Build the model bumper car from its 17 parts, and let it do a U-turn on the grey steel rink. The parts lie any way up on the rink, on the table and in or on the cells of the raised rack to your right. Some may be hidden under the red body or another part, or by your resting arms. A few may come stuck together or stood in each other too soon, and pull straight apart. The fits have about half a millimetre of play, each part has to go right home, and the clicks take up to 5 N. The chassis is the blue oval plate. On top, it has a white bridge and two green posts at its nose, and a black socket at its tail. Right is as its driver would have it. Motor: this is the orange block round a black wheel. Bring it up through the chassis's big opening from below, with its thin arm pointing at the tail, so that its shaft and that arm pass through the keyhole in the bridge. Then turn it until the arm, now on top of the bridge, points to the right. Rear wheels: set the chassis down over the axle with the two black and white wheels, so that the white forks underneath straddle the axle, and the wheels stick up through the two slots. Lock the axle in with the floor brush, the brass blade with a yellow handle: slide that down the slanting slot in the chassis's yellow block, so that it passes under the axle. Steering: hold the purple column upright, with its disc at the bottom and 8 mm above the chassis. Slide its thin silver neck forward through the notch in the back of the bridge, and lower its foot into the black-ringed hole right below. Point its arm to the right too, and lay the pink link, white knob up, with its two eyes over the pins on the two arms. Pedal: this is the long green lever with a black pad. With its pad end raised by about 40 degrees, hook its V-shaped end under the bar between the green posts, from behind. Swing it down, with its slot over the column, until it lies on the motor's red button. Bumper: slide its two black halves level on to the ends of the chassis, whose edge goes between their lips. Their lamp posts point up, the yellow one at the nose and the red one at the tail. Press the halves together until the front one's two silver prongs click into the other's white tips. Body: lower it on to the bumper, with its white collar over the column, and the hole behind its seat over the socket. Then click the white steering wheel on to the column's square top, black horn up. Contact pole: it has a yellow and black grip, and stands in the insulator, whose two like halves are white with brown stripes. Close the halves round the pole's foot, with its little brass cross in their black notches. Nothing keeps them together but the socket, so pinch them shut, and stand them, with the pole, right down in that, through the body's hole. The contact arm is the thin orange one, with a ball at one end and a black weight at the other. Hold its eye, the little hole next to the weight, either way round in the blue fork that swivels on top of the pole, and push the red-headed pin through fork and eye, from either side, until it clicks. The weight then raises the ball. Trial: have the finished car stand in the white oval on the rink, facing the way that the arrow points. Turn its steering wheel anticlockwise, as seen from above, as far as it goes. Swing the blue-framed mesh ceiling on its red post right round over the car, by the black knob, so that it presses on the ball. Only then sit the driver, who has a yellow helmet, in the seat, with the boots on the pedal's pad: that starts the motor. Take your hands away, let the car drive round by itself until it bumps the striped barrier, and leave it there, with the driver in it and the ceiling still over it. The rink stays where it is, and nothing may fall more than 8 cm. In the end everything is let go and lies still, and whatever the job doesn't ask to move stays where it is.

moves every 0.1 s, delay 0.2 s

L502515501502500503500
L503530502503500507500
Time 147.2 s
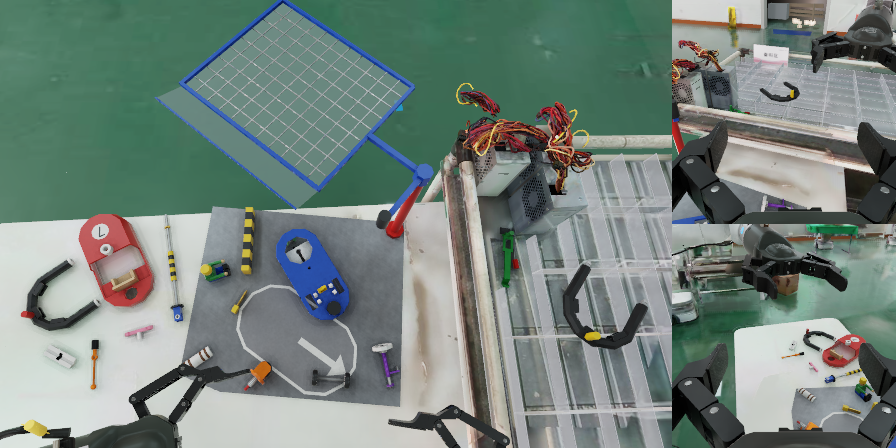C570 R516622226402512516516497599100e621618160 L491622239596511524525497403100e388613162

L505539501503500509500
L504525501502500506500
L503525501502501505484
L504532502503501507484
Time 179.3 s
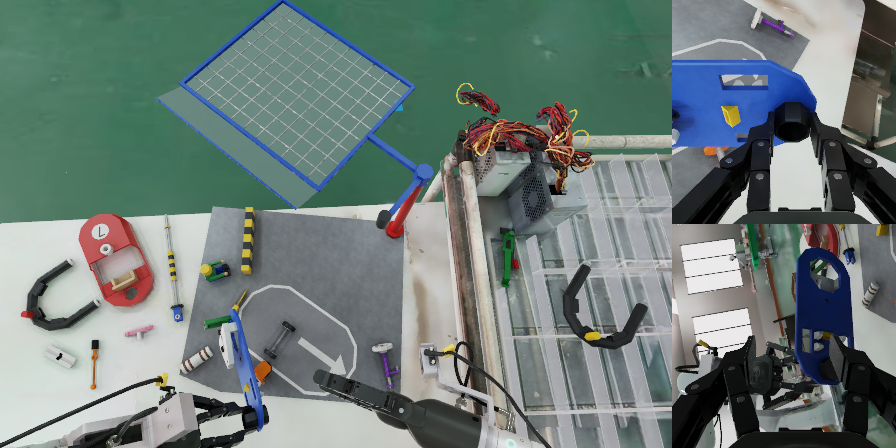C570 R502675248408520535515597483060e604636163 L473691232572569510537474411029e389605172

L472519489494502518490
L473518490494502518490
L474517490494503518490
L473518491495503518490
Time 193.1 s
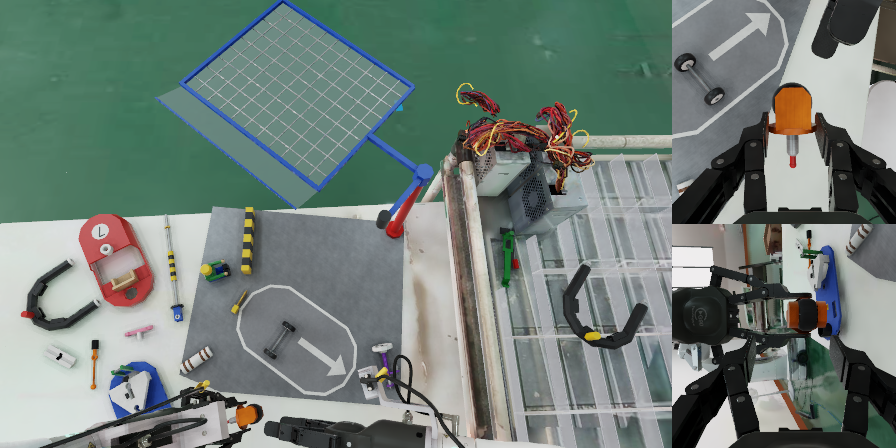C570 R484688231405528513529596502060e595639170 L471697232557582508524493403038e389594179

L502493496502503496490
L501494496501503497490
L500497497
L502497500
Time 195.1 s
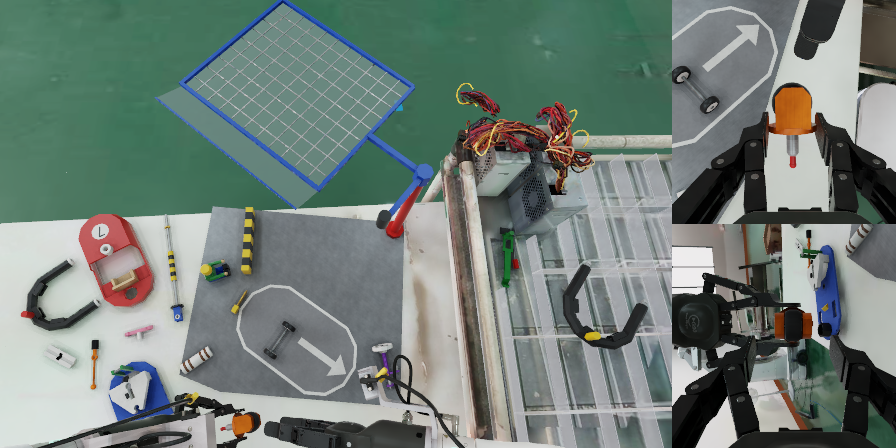C570 R484688230405528513529596502060e595639171 L471694230561579507518494402038e388595177

hold
R493503501500500500492
R487505502500500500492
R486505502500500500494
R489503502
R491502502
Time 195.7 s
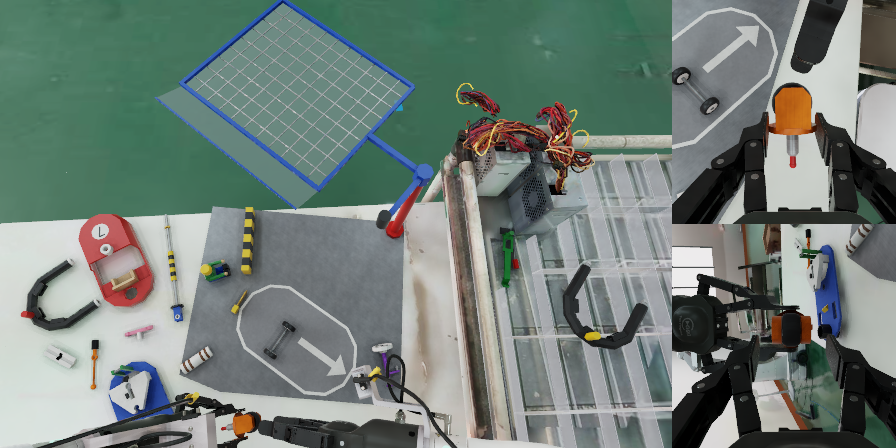C570 R480690231405529513529596501054e593640171 L471694230561579507518494402038e388595177

R491502502
R492502502
R495501502
R496500502
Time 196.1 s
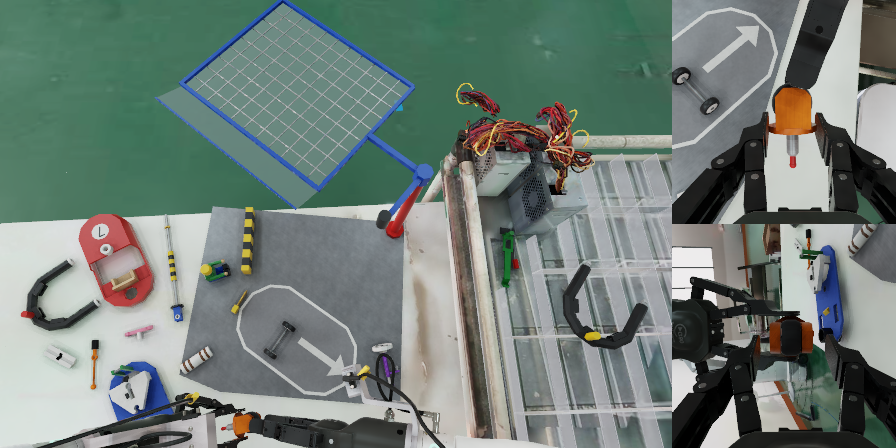C570 R477691231405529513529596501053e590640172 L471694230561579507518494402038e388595177

R496500502
R496500502
R496501502
R497500502501500500460
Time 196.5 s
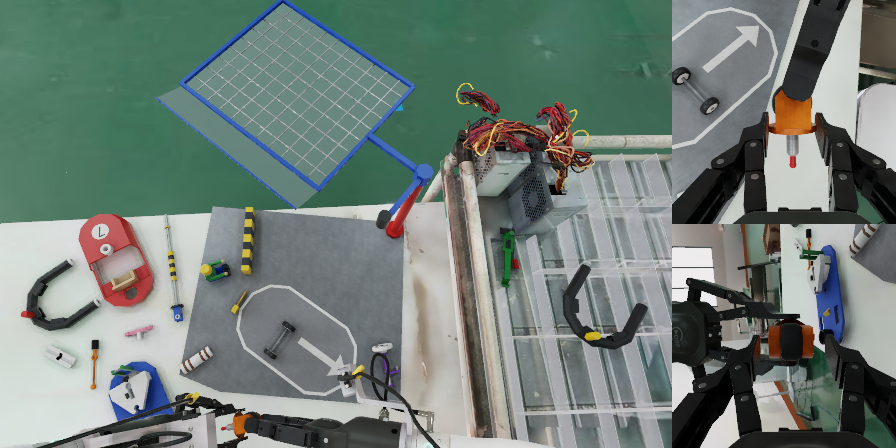C570 R475691231405529513529596501053e589641172 L471694230561579507518494402038e388595177

R499499501501500500460
R500499501500500500460
R501500501500500500466
R501500501500500500466
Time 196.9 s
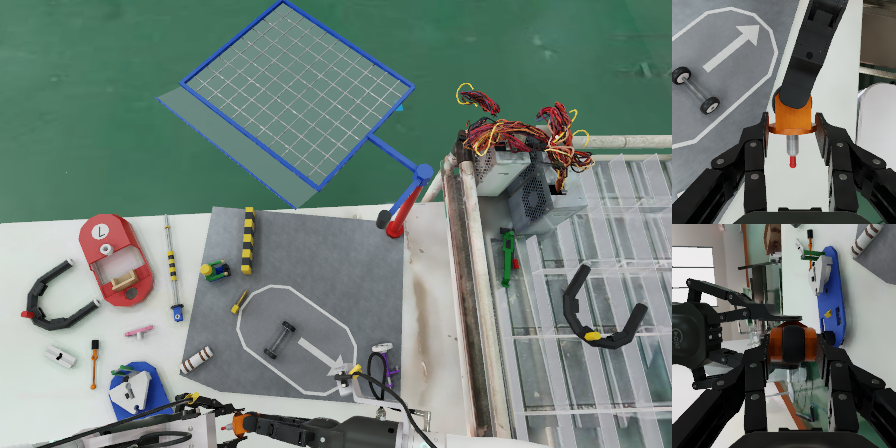C570 R474691232405528513529596502036e589641172 L471694230561579507518494402038e388595177

R500500501500500500466
R500500501
R501500501
hold
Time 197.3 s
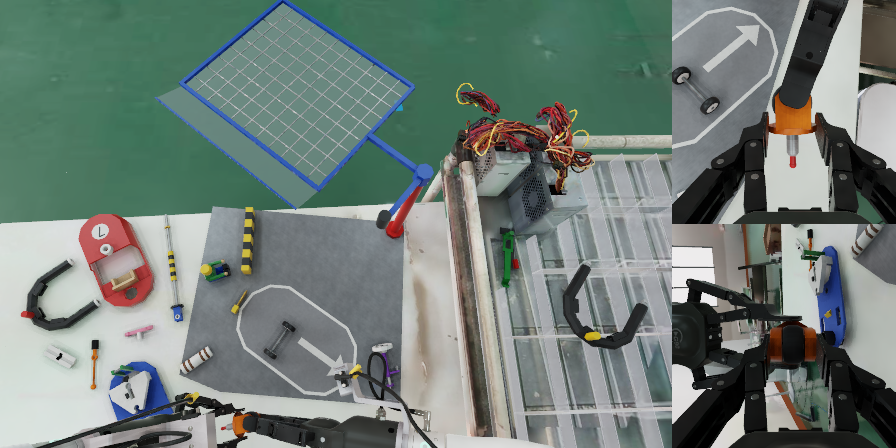C570 R474691232405528513529596502036e588641172 L471694230561579507518494402038e388595177

hold
L500500499500500500516
L500500499500500500516
L500500499500500500514
L498501500
L498501501
L498501501
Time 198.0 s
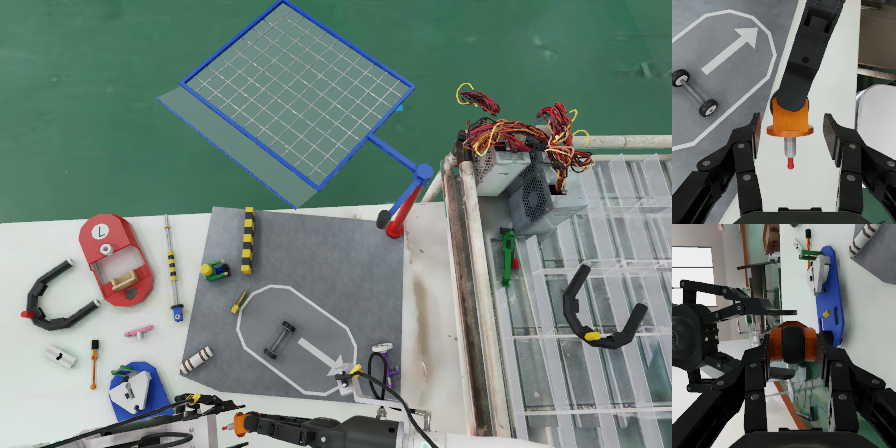C570 R475692232405529513529596501036e588641173 L472694230561579506518494402052e388595177

L498501500
L494496500
L489490499
L483482499
L479478498
L486486500
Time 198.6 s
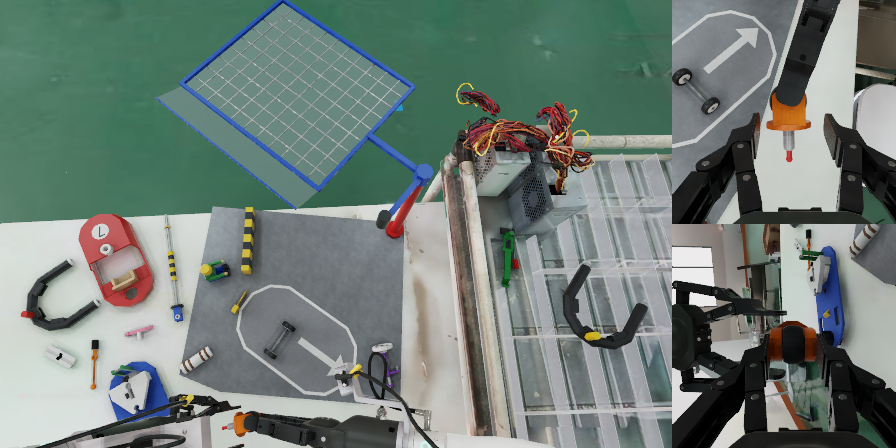C570 R475691232405529513529596502036e588641173 L469690229561579506518494402052e387593176

L494496500
L498501499
L498501499
L498501499
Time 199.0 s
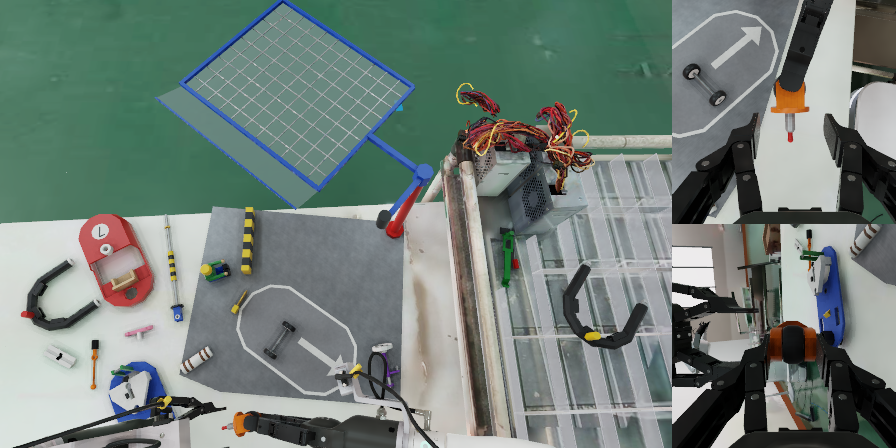C570 R475691232405528513529596502036e590640172 L465686229561579507518494402052e386590175

L498501499
L498501499
L498501499
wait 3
R512492500 L492507497497499505500
R525484500 L485513494494498510500
R528484502 L486513495494499511500
R528484502 L487513495494499511500
R529481500 L485514494494498512500
R528483501 L487513494495499511500
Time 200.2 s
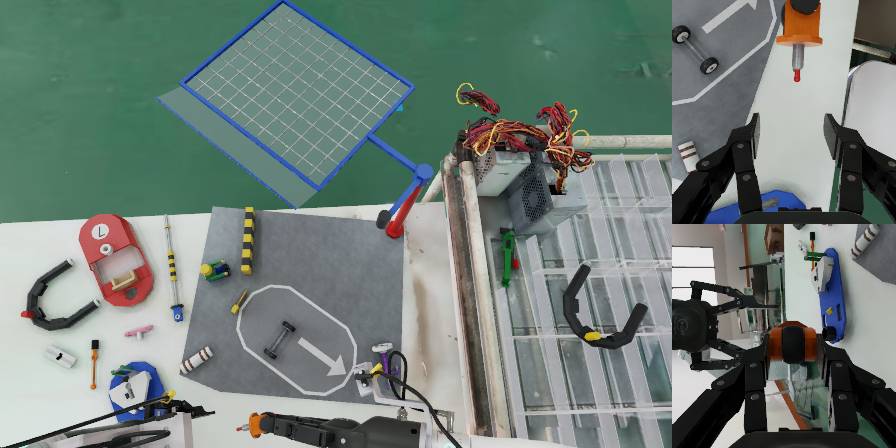C570 R484684232405528513529596502036e596637171 L459691227549587501524488404052e388588179

R526482500 L487512494495499511500
R527479499 L485513494494499512500
R526479500 L486513495495499511500
R503492498 L483515494494498513500
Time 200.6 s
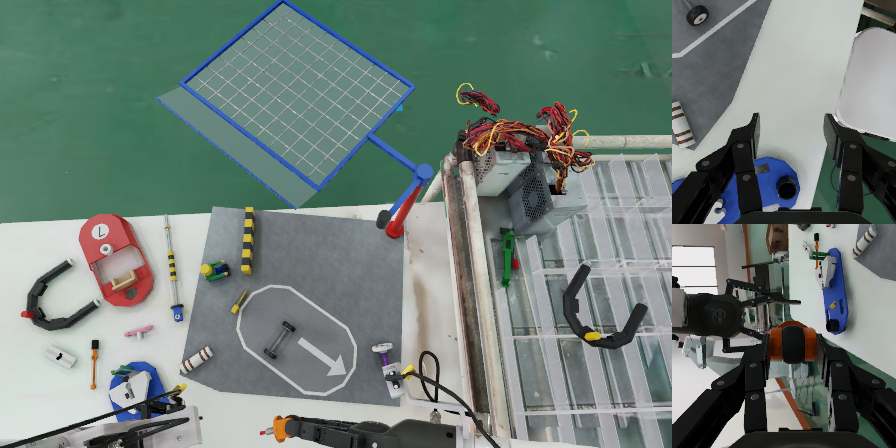C570 R495676231405528513529596502036e603634169 L453696224534594495530484406052e393586186

R480503496 L479518492493497517500
R468514495 L481517493494498516500
R468521496 L484515494495499514500
R472520497 L485513495496498512500
